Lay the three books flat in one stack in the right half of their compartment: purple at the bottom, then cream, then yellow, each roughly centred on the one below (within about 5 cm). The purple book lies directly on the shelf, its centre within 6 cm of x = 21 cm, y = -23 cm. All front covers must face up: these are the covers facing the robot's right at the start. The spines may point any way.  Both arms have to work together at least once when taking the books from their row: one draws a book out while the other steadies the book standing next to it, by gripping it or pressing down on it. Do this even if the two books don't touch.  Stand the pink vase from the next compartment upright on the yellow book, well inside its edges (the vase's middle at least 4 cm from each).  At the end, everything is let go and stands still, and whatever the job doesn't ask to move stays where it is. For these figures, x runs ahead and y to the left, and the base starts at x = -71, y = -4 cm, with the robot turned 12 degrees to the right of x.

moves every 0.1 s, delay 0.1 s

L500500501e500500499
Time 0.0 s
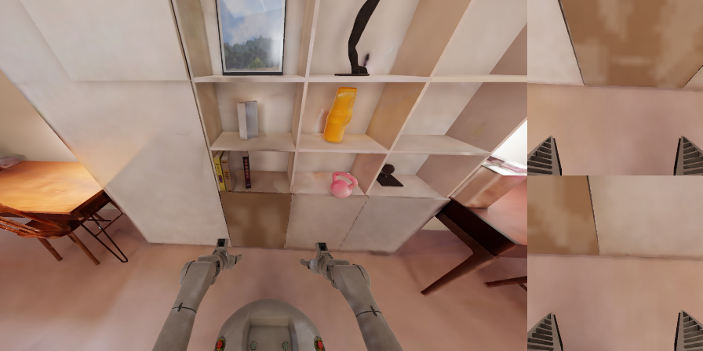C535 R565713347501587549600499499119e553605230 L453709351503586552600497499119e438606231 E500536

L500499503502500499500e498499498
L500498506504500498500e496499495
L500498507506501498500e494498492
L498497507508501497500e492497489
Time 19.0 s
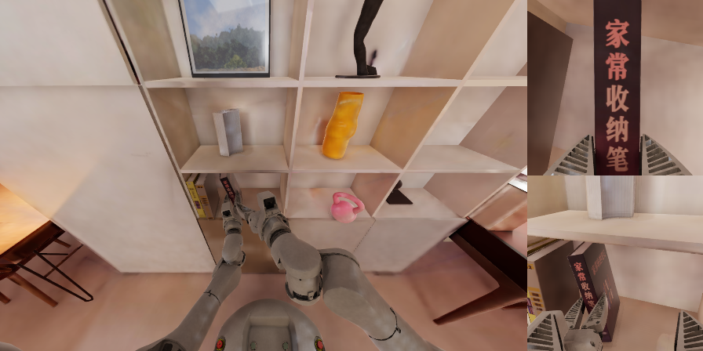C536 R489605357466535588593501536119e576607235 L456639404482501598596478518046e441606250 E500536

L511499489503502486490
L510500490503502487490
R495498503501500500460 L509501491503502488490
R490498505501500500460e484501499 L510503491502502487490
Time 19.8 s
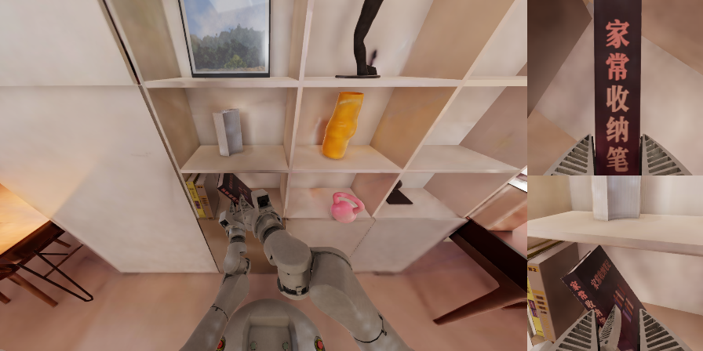C536 R484604359465535587593501537034e566607232 L465641397487500599580441511046e446607244 E500536

R487498507501499500475 L510507491502502487490
R486497507e484500505 L509508492501501488490
R485496507e482500504 L509508492501501488490
R488498503 L507505494501501492490
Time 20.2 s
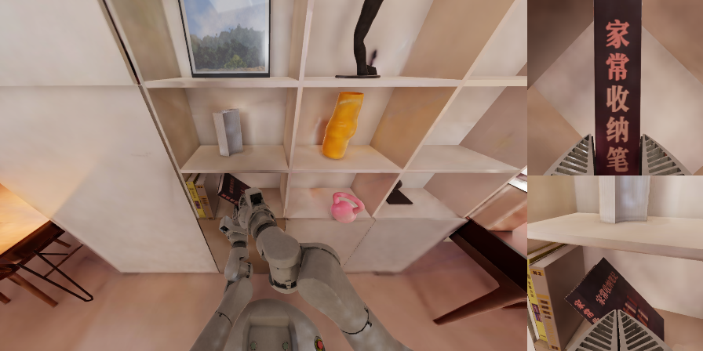C536 R480604361465534587593500537000e563608235 L468644394490500599570429508046e448608242 E500536

R489498504 L507507494501501492490
R488498505500499500500 L508508494501501489490
R487498506 L510510493501502487490
R491498504 L509507495500502492490
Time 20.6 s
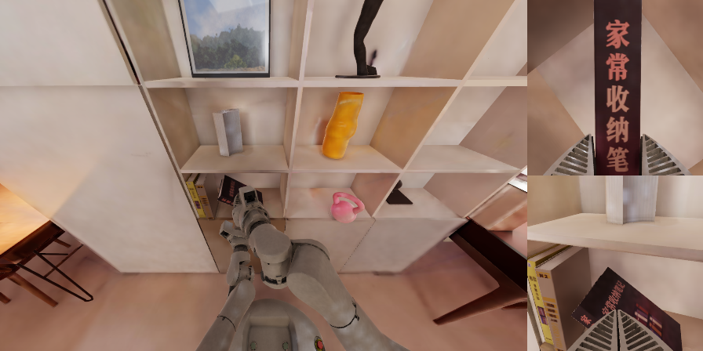C536 R475604363464534587592501538000e558607236 L471647391492500600558418505046e451608241 E500536

R490499504 L508508495500501492490
R488499506501499499500 L509508494501501489490e500500502
R486497507 L512511493501502488490e499500502
R490496505e490498504 L509505497501502493490
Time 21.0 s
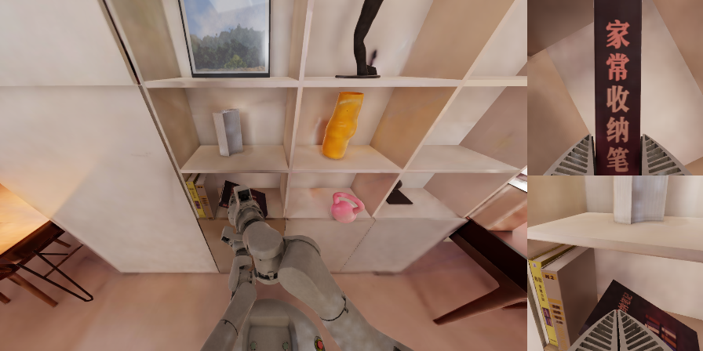C536 R470604364463535586592500539000e555607239 L474651389493500600545411504046e452608240 E500536

R490497505 L510505498501502492490
R487499504500499500500 L512506497501502489490
R485498505 L512509496500502488490
R490497504 L509506498500502492490
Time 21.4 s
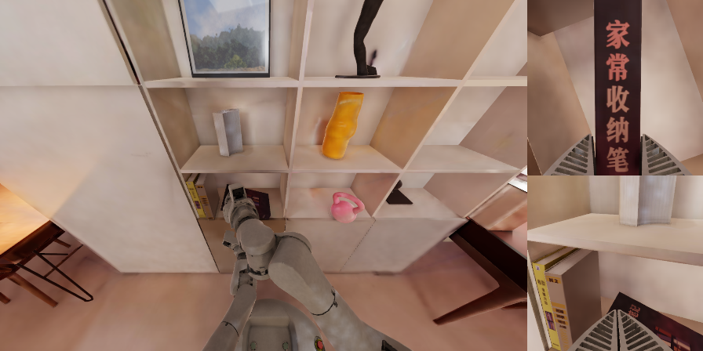C536 R466604366463534586592500540000e551607240 L477654387495500600533405501046e452608240 E500536

R490497505500499500500 L509508497500502492490
R487497506 L510509496500502489490
R484497506 L512510495500502487490e498500505
R488497503 L509506497501502492490e497500506
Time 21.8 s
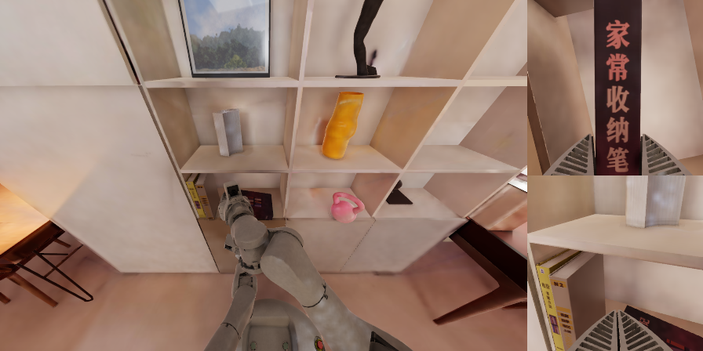C536 R462604368462535586591500540000e548606243 L480657386497501600519402501046e453608240 E500536

R490496505501499500500 L510505499501502493490
R489497506 L511507499500502490490
R485496506 L514509498500502489490
R487496505 L510507499501502491490
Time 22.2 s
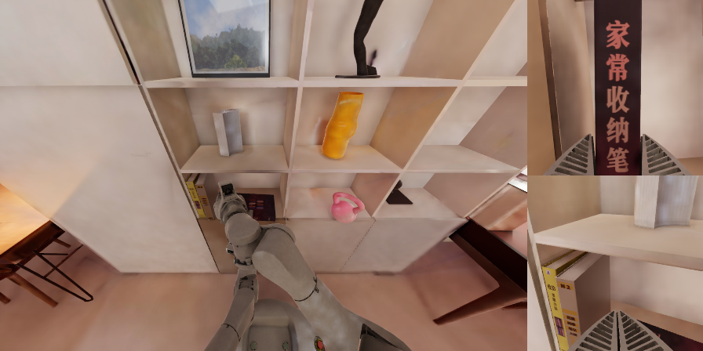C536 R457604369461535585591500542000e546605245 L483661384500500600506400501046e453608242 E500536

R488496506501499501500 L510507501501501495490
R487496507 L510508502
R485496506 L511509502
R484495506501499500500 L510509502e503498521
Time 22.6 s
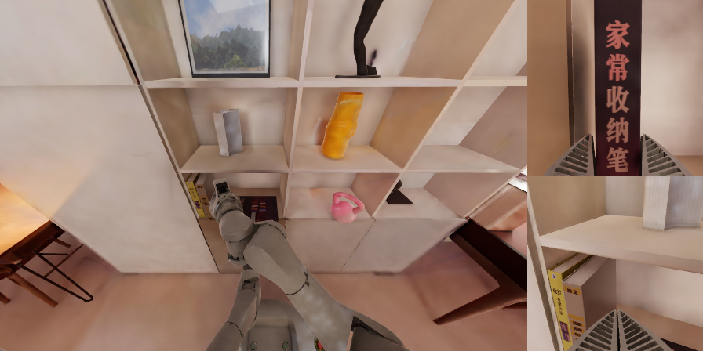C536 R453604371460535585591500542000e543604247 L486665383501500600500400500046e454607245 E500536

R485495506 L509509502e503497523
R485495506501499500500 L510508503
R484495506 L506509503
R484495507501499501500 L506508503
